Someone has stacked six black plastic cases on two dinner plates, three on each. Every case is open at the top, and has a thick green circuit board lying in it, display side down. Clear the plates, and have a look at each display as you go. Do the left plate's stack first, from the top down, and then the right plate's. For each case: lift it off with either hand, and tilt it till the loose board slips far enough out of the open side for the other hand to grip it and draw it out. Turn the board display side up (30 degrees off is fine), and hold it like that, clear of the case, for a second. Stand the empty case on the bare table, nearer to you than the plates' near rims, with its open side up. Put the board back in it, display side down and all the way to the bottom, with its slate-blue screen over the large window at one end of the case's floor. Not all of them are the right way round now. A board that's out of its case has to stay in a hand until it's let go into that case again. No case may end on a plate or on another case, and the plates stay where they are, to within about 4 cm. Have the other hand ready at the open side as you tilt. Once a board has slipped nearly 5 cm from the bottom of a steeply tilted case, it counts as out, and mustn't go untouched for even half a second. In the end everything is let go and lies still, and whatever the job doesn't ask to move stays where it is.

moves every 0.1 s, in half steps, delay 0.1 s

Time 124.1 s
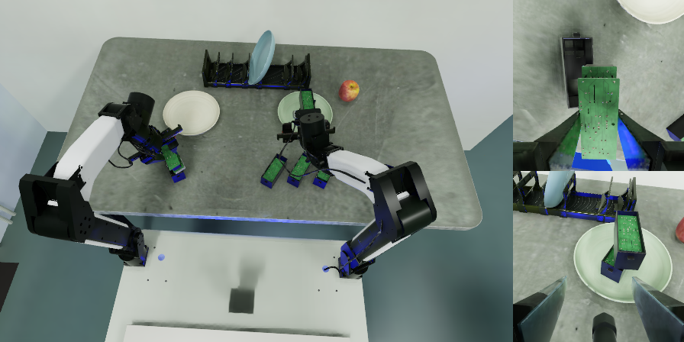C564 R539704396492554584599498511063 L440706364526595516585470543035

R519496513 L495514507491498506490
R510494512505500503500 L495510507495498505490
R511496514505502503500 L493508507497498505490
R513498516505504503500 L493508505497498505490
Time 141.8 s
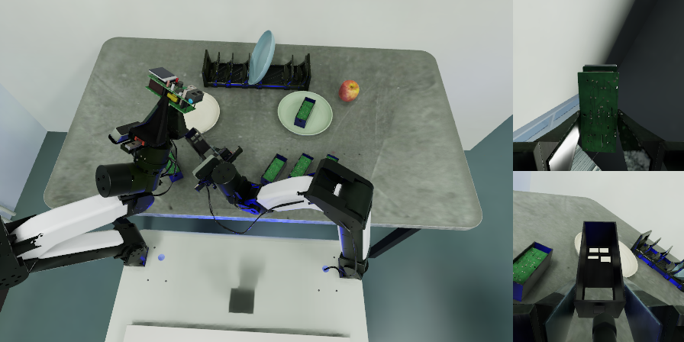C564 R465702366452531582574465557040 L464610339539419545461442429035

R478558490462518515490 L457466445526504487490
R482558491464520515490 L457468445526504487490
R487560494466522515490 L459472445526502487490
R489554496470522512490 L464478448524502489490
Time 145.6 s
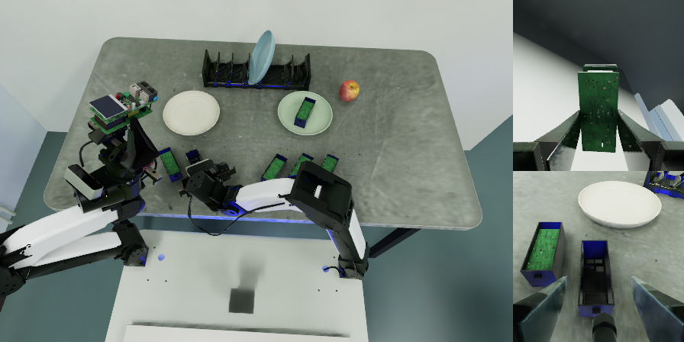C564 R462714361466552578591498541063 L450600323528406519583513446035

R570470536500530500500 L500524522518410529490
R574478539500526500500 L501546540500446531490
R574484539500524500500 L506560554486468533490
R576490537500522498500 L508564553484476532490
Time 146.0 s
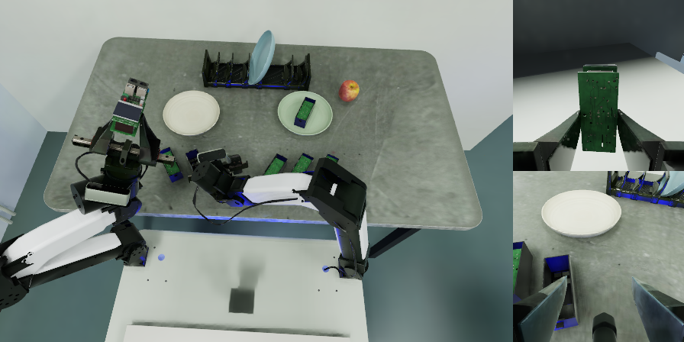C564 R473709367480552583597498525063 L451605326536410525593536496035

R574494537500520498500 L508564553484478532490
R574494537500518500500 L506564552484480532490
R574496537500518500500 L505562548484480532490
R572496535500518502500 L505562546484480534490
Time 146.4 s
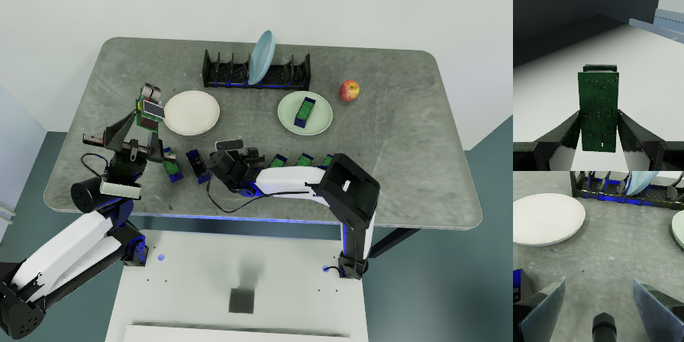C564 R487708374491553585599497512063 L453617336550423539582557507035

R570498536500516502500 L505560546486480533490
R570500536500516502500 L504560544488480535490
R568500536500516502500 L502560542488480535490
R566502536500514502500 L501558540488480535490
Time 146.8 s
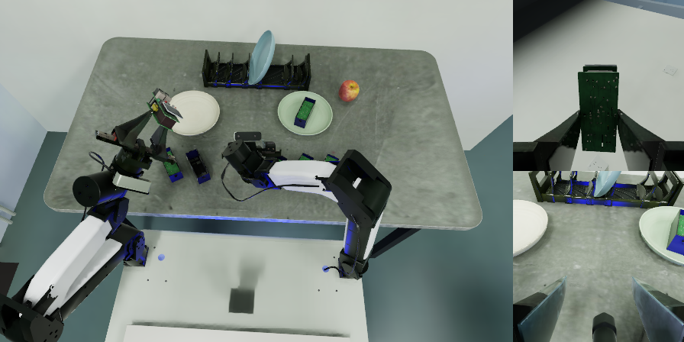C564 R501709381501553585600497500063 L455629345561441553564576510035

R564504537500512502500 L501558540488482535490
R564504537500514500500 L501558538489482537490
R564504537502514500500 L501552536491484538490
R564506537502514500500 L500550535491484538490
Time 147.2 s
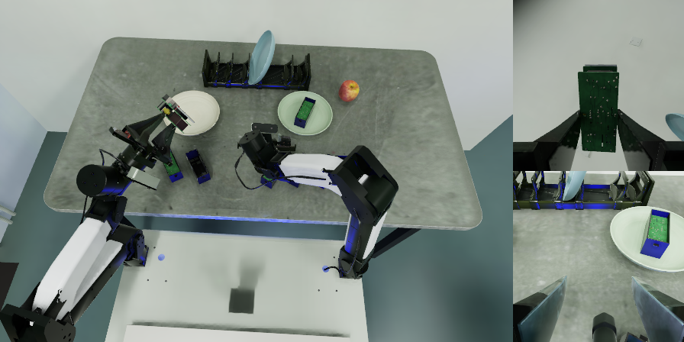C564 R514710388510552585599498490063 L456642353568463564542590507035

R564510537500516502500 L498552535491486538490
R562514537500516502500 L498552535491486538490
R555516532500514500500 L500552533491488540490
R546514528500514500500 L500548533491488540490
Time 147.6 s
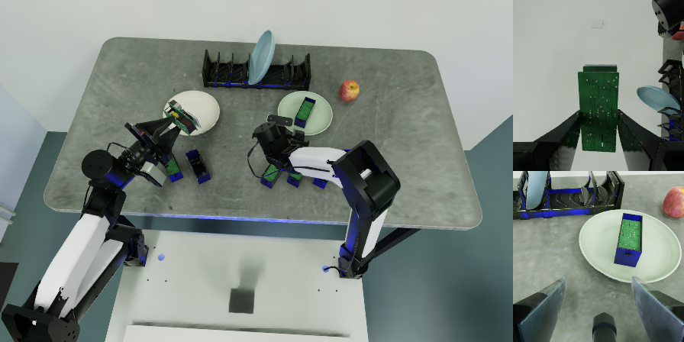C564 R527712396520552583597498478063 L457654359570488571517599501035

R535512524500512500500 L498550533489490541490
R529506523500512502500 L496550531489490541490
R522504520502514502500 L497548529489492541490
R519506517502514502500 L497546529489494541490
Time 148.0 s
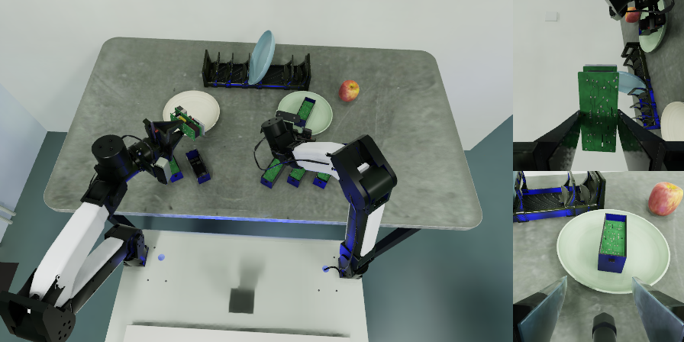C564 R533714400527552581595498470063 L458666365567514573490599490035

R518508511500512500500 L497546529489496539490
R518506511500512500500 L499546527487498539490
R516502509500510500500 L499546525485500539490
R513504506500508498500 L498546523485502537490
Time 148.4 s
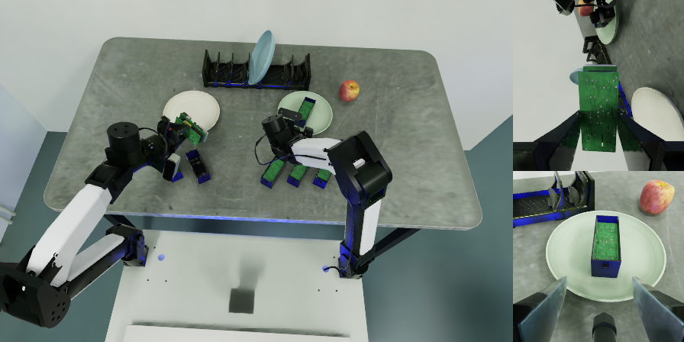C564 R536716402532552579593498464063 L458678369559540570464591478035

R511502506500508498500 L498546523484502536490
R511502504500506500500 L498546521482504536490
R509500502 L498544521482506536490
R506500501 L497546519480508534490
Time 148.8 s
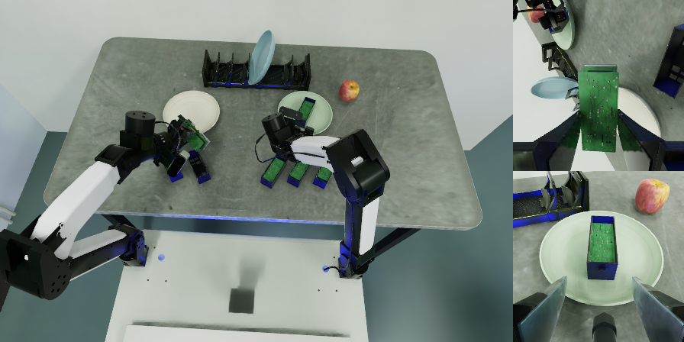C564 R537717403535552578592498461063 L458689372549563560443575467035

L499546516478510533490
L500546512477510531490
L500526508487506519490
L500522508488506514490
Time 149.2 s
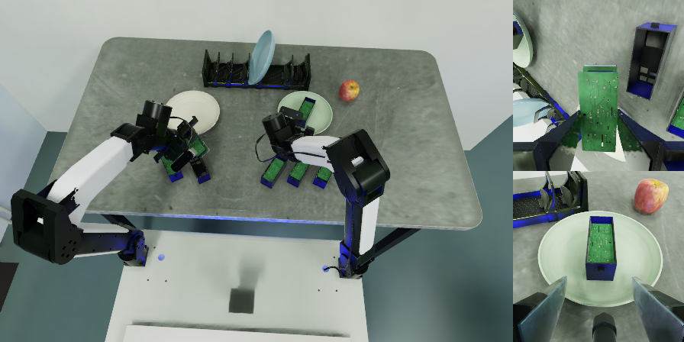C564 R538717404535552578592498460063 L458700374538581545427556461035

L500522510486506515490
L500526510485506517490
L499516506492504512490
L499510506493504507490
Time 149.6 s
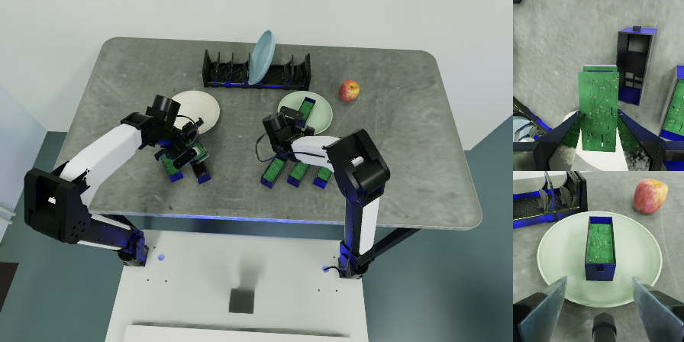C564 R538717404535552578592498460063 L458705374531589534420544459035

L501510506493504507490
L501512506491504508490
L501514506491504508490
L501512506493504507490
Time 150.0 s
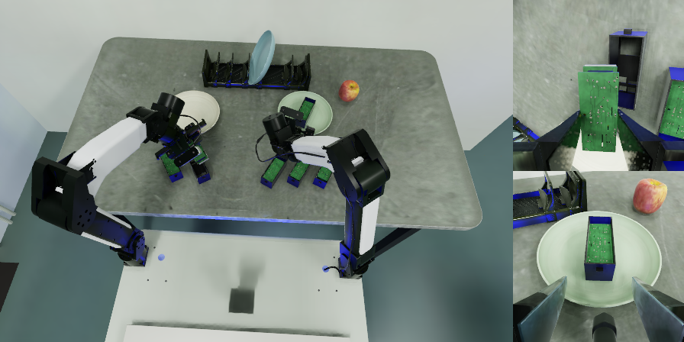C564 R538717404535552578592498460063 L458708374528592527417537459035

L499514506493504507490
L499508506495502505490
L499504506
L499498506
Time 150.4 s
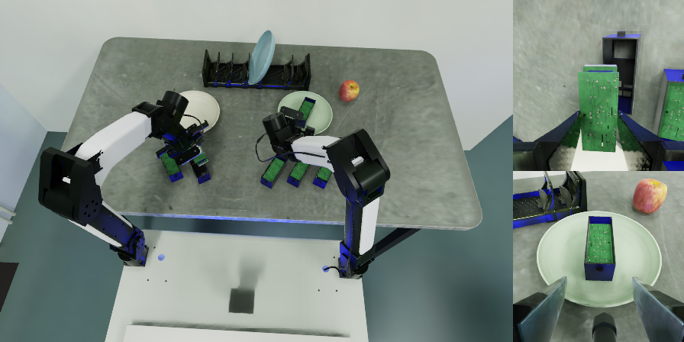C564 R538717404535552578592498460063 L458710374526594521415532459035

L501498506
L501498506
L501498506
L501498506
L501498504
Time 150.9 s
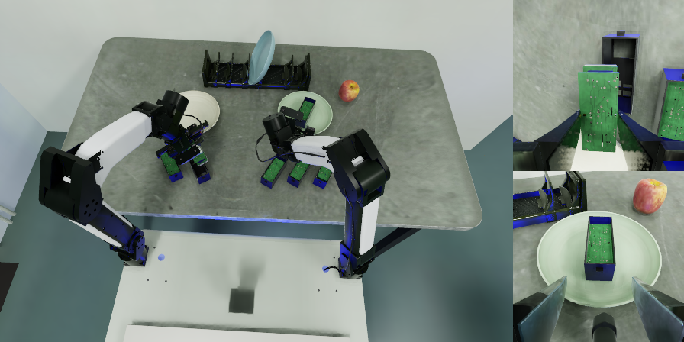C564 R538717404535552578592498460063 L458710374525594521414532459035

hold
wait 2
R504508511 L499510482
R510516522 L495520462502502498490
R511520528500502500500 L496522466
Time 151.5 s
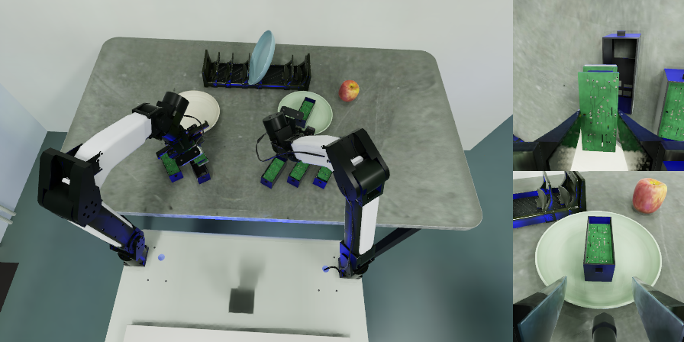C564 R539718404536552577591498459063 L457711373525594522415533460035

R506518531 L501518482
R504518532 L504512491
R506518531 L504512489
R505516528 L506508487
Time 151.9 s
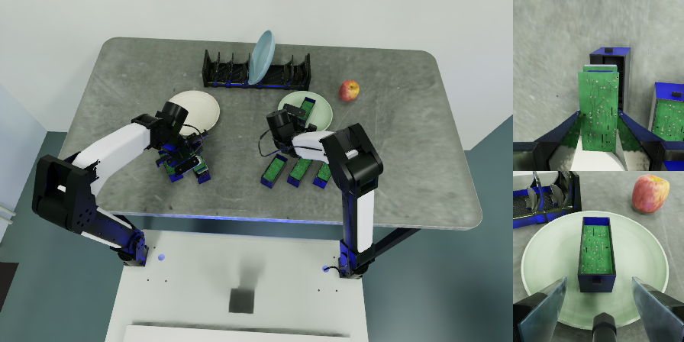C564 R542721410538552577590497457063 L457714369526594522414533460035

R502514524 L506504487
R500512520 L502504489494500499490
R499510518 L498506490489500496490
R497508517 L496508491484500493490
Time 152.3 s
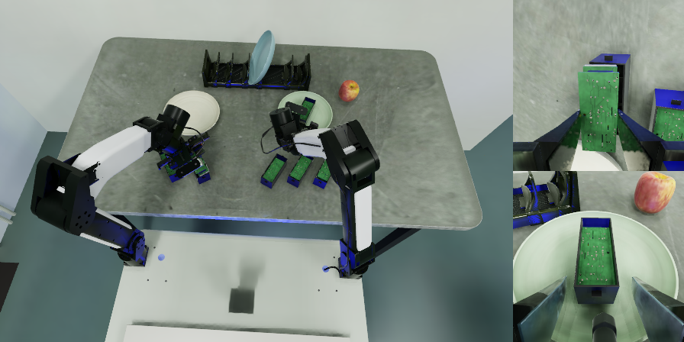C564 R544724414538552577590497457063 L458715367526594521415533460035

R497508515 L497508493482500491490
R496506513 L495506493487502494490
R498506511 L492504489492502500490
R498504509 L492504491493502507490
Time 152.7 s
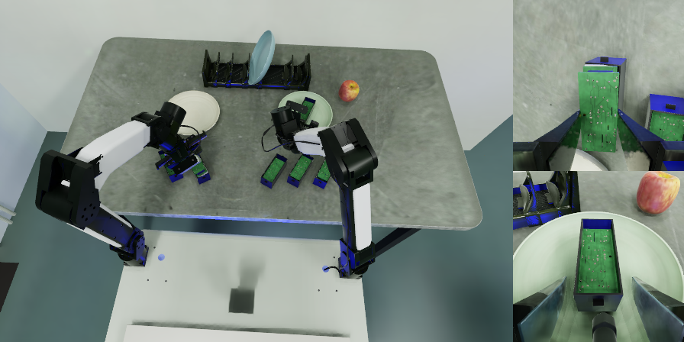C564 R545725416538552577590497457063 L457716367529595514416532456035

R496504509 L495506493490502514490
R495504507 L497510494488502523490
R495504507 L499514494485500527490
R495504505 L499516494484500525490
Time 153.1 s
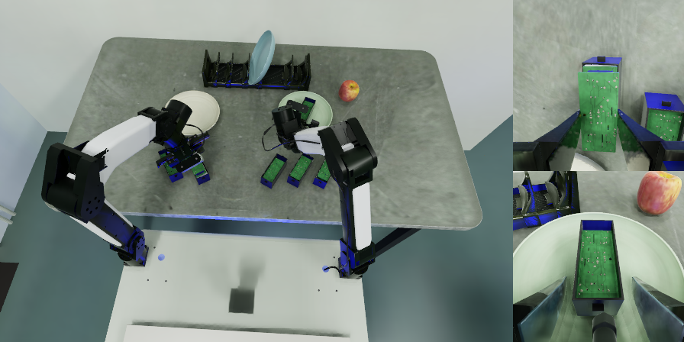C564 R545726417538552577590497457063 L457717367520598509413522456035

R493502505 L497516493486498523490
R493502503 L495512493490498514490
R493502503 L495512493493500507490
R492502501 L495514493
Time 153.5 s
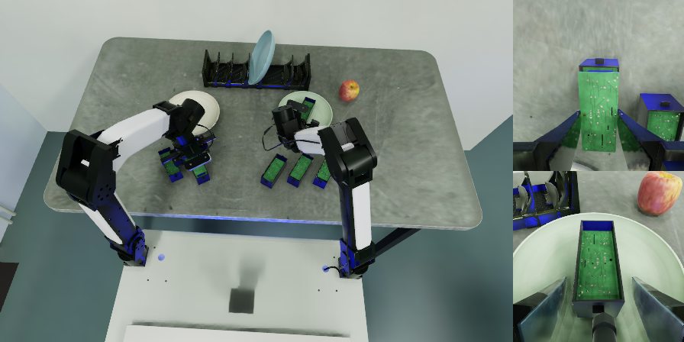C564 R545726417538552577590498457063 L457720367509600503411510455035

R494502501 L495516495
R494502501 L495512495
R496502501 L495508493
L495506493
